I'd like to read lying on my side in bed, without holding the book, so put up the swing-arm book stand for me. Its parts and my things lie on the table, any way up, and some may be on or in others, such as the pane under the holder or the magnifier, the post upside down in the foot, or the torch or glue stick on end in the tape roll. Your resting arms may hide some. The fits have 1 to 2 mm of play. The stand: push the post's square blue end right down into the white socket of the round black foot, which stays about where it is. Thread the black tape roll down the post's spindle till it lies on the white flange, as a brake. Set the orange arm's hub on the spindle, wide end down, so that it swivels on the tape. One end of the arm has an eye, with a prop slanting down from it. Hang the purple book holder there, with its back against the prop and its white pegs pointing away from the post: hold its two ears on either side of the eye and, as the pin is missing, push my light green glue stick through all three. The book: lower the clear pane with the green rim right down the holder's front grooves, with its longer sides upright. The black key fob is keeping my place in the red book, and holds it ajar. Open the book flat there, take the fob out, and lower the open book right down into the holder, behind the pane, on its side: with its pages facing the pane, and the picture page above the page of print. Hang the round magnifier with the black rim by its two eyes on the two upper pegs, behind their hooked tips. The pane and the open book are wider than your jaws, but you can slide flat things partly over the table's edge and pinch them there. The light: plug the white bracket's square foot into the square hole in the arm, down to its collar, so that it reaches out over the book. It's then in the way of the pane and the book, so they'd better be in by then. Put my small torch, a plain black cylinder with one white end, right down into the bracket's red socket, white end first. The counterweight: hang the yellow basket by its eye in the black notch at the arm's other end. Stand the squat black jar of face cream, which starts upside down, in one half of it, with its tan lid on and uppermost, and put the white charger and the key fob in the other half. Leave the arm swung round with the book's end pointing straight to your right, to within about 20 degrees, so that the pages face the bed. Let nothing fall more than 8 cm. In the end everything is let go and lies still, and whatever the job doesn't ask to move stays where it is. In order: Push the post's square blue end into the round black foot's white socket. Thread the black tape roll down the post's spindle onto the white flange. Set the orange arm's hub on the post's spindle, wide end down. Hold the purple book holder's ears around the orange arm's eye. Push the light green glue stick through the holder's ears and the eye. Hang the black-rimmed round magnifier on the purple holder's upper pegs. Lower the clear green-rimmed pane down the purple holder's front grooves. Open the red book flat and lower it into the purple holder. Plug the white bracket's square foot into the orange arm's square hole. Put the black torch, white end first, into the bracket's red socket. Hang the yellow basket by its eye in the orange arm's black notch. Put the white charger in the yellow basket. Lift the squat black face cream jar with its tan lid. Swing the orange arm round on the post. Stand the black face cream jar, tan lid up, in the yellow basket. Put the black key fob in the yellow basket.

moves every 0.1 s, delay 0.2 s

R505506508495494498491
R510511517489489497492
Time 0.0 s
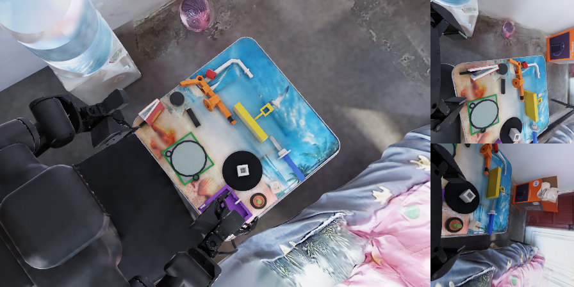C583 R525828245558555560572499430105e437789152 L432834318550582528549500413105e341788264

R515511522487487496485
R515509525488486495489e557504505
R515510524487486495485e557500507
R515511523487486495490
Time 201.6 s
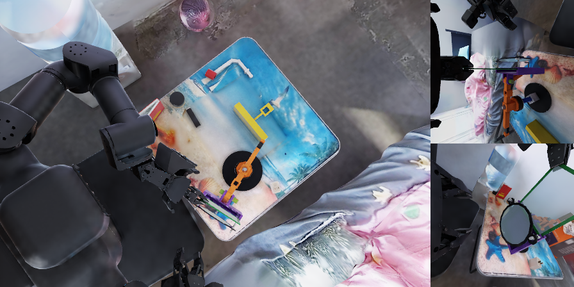C583 R478837206495550587572562469059e498737131 L492794246568562460554495584003e409767332

L499506500
L499504500
L499504500
L500505500
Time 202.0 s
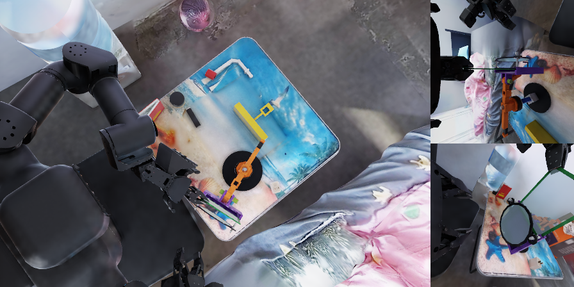C583 R478837206495550587572562469059e498737131 L492795246568562460554495584003e408767332

L500506500
L500506500
L499504500
L499503500
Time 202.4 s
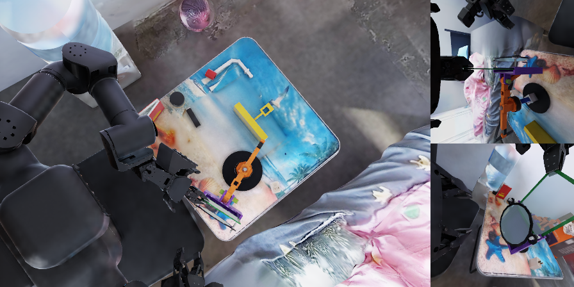C583 R478837206495550587572562469059e498737131 L492797246568562460554495584003e407768332

hold
hold
hold
L500506500
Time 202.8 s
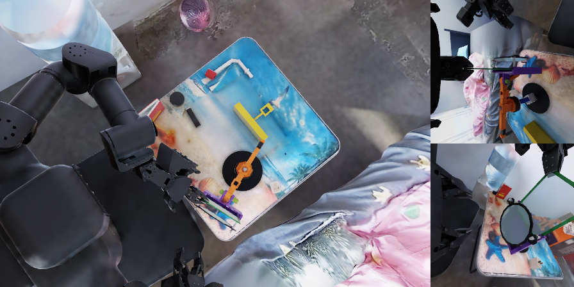C583 R478837206495550587572562469059e498737131 L492797246568562460554495584003e407768332

L500512500
L499516501
L499516501499499500498
L499515500
L499515500
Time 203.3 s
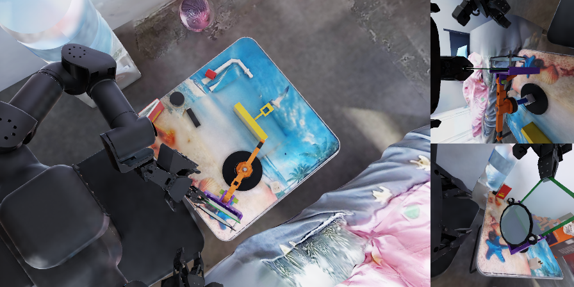C583 R478837206495550587572562469059e498737131 L492803246568561460554495584003e405770332

L500515500
L500516501
L499516500
L499514500
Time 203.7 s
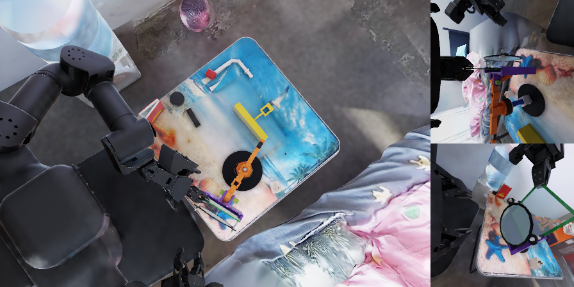C583 R478837206495550587572562469059e498737131 L492808246568561460553495584003e403771331

L499513500
L500512501
L499511500
L499506500
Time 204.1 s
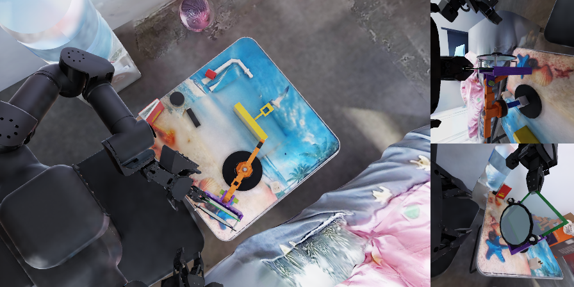C583 R478837206495550587572562469059e498737131 L492813246568561460553495584003e401773331

L499506500
L500507500
L500508500
L500507500
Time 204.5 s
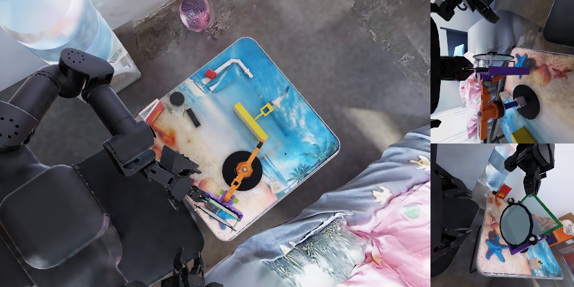C583 R478837206495550587572562469059e498737131 L492817246568561460553495584003e400773330

L500506500
L499506500
L499505500
L500503500
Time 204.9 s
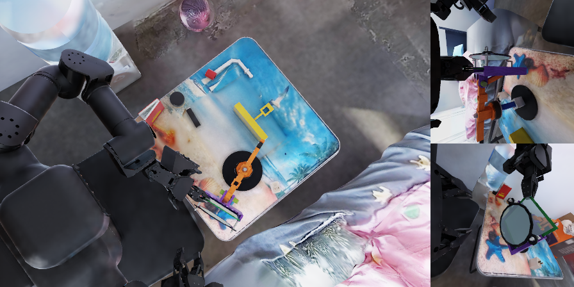C583 R478837206495550587572562469059e498737131 L492819247568561460553495584003e400774330

L500503500
L500504500
L499506499
L499506500
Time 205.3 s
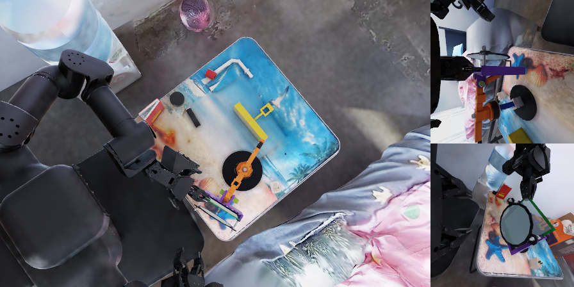C583 R478837206495550587572562469059e498737131 L493820247568561460553495584003e399774330

L499503500
L500503500
L500504500
L500505500
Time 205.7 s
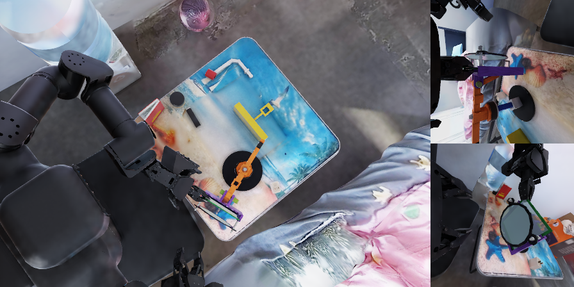C583 R478837206495550587572562469059e498737131 L492821247568561460553495584003e399775330

L500505499
L500503499
hold
hold
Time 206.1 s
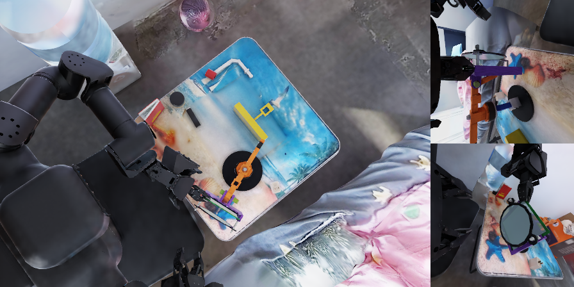C583 R478837206495550587572562469059e498737131 L493823247568561460553495585003e399775329

hold
L499500499499500500514
L499500500500500500511
L500501501500500501508
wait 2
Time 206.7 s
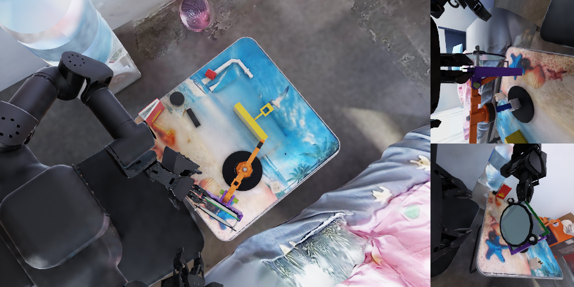C583 R478837206495550587572562469059e498737131 L492823246568561460553496584012e399775329

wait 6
L496496502
L492492505
L490490506
L490492507
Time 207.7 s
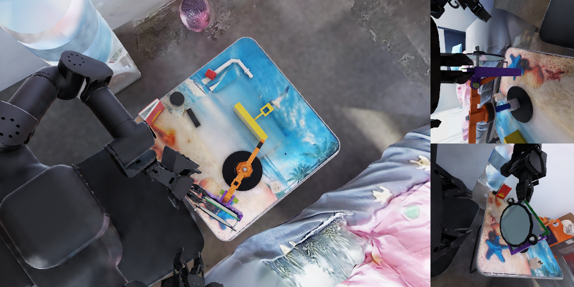C583 R478837206495550587572562469059e498737131 L491822247567562460553497584012e398774330

L490494508500499500500
L489495510500498500500
L489495509500497500500
L488495508
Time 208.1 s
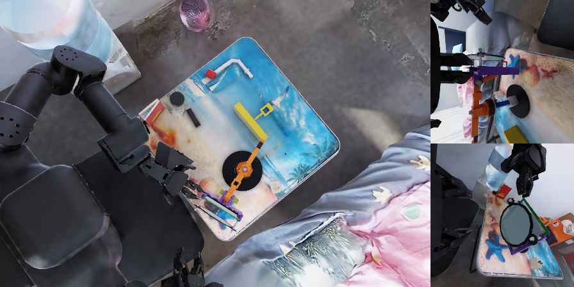C583 R478837206495550587572562469059e498737131 L487819252568562461552496586012e393772333

L489496506499498500500
L491500508499497501500
L490503509499496501500
L490503511500495501500
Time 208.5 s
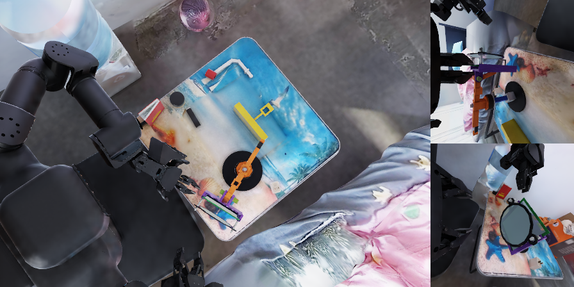C583 R478837206495550587572562469059e498737131 L483818254569562463549497587012e388771335

L490504510499494501500
L490503510499495501500
L489505510499495502500
L490504510499495502500
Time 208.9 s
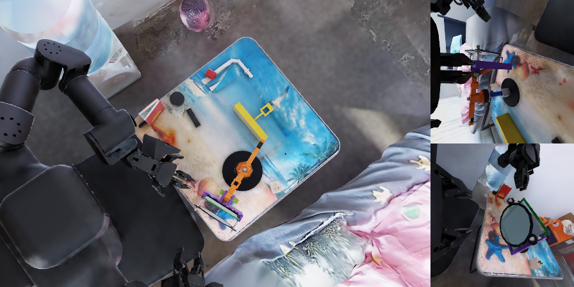C583 R478837206495550587572562469059e498737131 L480820259571563468543498590012e383771336

L493502506499496501500
L493502507500496501500
L491503509499495501500
L490504511499494501500
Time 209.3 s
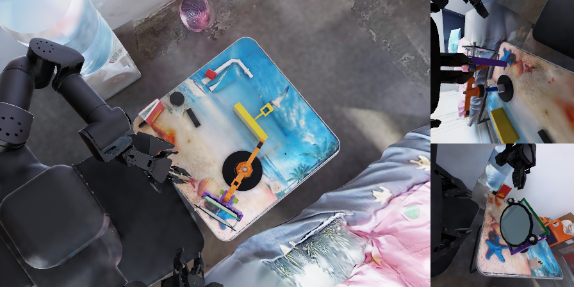C583 R478837206495550587572562469059e498737131 L476821263572564473536500593012e378770337

L490505511499494501500
L490504510499495502500
L490504511500494502500
L492502508500495501500
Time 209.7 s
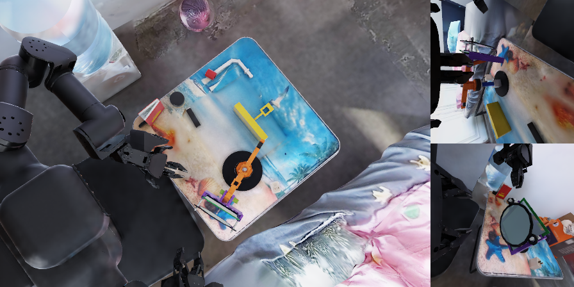C583 R478837206495550587572562469059e498737131 L473823268572565477529501596012e374769337

L491503507499496501500
L491504509499495501500
L490505511499493502500
L490504510499493502500
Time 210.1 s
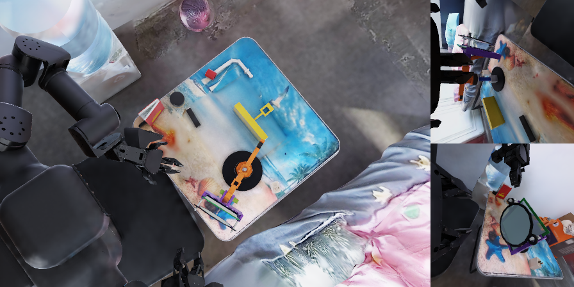C583 R478837206495550587572562469059e498737131 L470824272573566482522502597012e369768337

L490504510499494502500
L491504509499495502500
L491504510499494502500
L490503510499493501500
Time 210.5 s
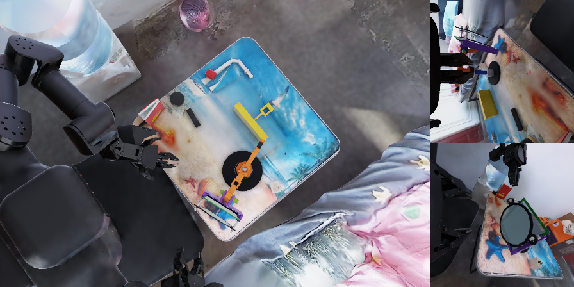C583 R478837206495550587572562469059e498737131 L467826276572568488514503599012e365767337

L489504510499492502500
L489505510499493502500
L490504510499493502500
L493503507500495501500
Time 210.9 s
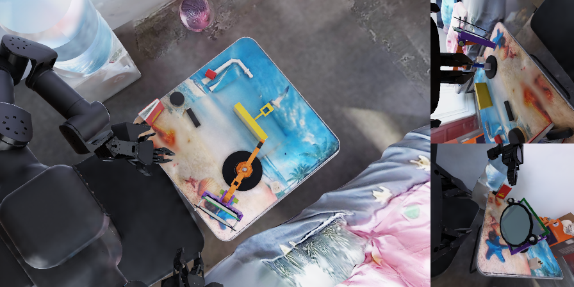C583 R478837206495550587572562469059e498737131 L463827281572569494503505600012e361766337

L493502506500495501500
L491503509500493502500
L490505510499492503500
L490505510499492502500
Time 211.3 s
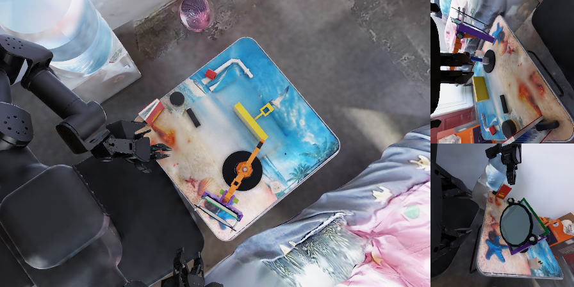C583 R478837206495550587572562469059e498737131 L461828285571571501494505600012e359765337

L491504509499494502500
L490504509499493502500
L491504511499491502500
L489505509499491503500
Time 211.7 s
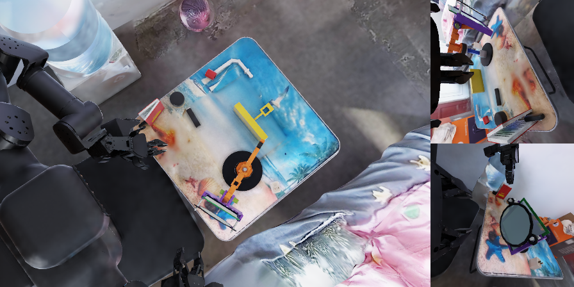C583 R478837206495550587572562469059e498737131 L458830289568573507484506598012e356764336

L489505511499491503500
L493503506500495502500
L493503507500494502500
L491504509499491502500
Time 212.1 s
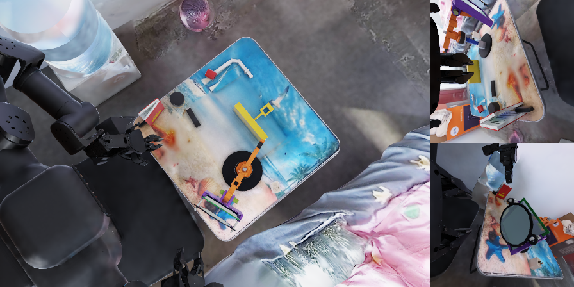C583 R478837206495550587572562469059e498737131 L454831292565575514473506596012e354764336

L489506510499490503500
L489506509499492503500
L490505510499491502500
L489505511500489503500
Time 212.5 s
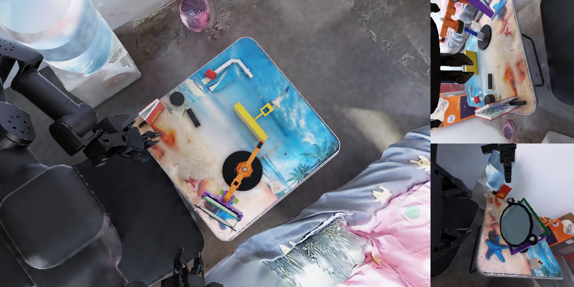C583 R478837206495550587572562469059e498737131 L451833296561577520461506592012e353764335

L488506510499489504500
L492504506499493502500
L492504507500492502500
L491504509500491503500
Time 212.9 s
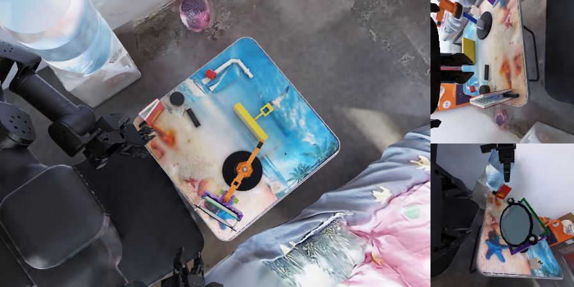C583 R478837206495550587572562469059e498737131 L448834300555579527449506586012e351765334

L491504507499491503500
L492504507499491502500
L495503503499495501500
L495503504499496502500
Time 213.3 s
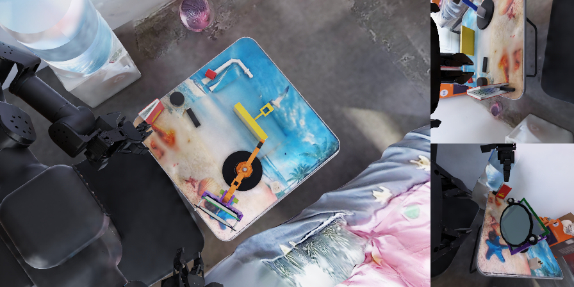C583 R478837206495550587572562469059e498737131 L445835304548581534438504578012e351766333

L494503505500494502500
L493503505500493502500
L493503503499494502500
L494502504499495502500
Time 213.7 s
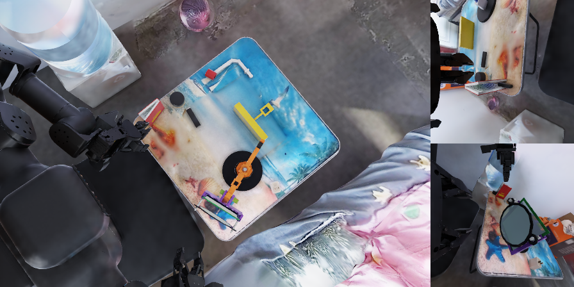C583 R478837206495550587572562469059e498737131 L443836305544582537432503574012e351766332

L495502504500495501500
L496502503500496501500
L496503502500496501500
L496502503500496501500
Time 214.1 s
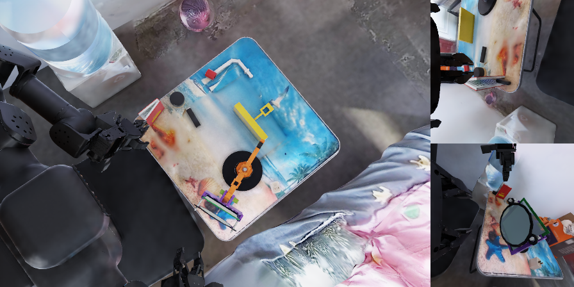C583 R478837206495550587572562469059e498737131 L441837307540583539428502569012e351767332

L495502503499496502500
L495502503499496502500
L495502503500496501500
L495503502500495501500
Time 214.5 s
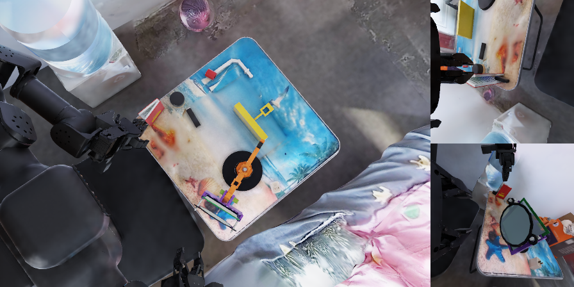C583 R478837206495550587572562469059e498737131 L440837308536584540424501565012e351768331

L495502503500495501500
L495502503500496501500
L495502503500496502500
L496502501
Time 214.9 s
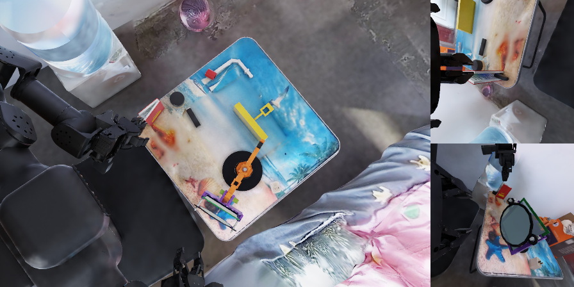C583 R478837206495550587572562469059e498737131 L439838310533584543420501560012e351769331

hold
hold
hold
L500506503500500500507
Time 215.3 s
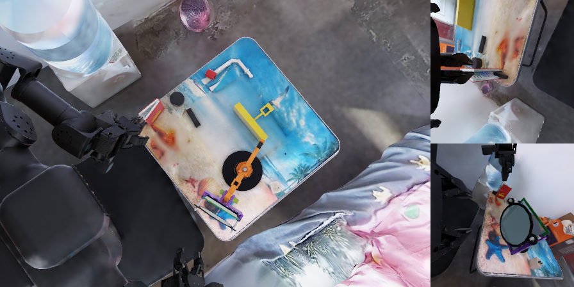C583 R478837206495550587572562469059e498737131 L438838310531585543419500559012e351769330

L502511505500500499507
L502509505500500499505
L501509504
L502510505
L503511505
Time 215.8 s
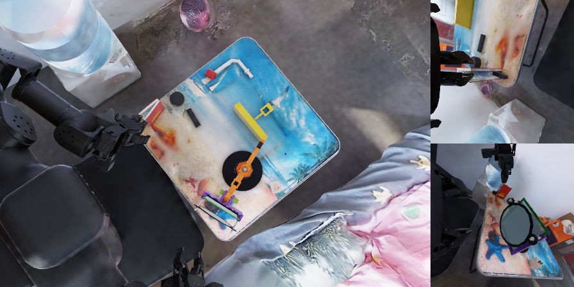C583 R478837206495550587572562469059e498737131 L439842312532584543419501559019e351769330

L504510505
L504510505
L504509506
L502505504
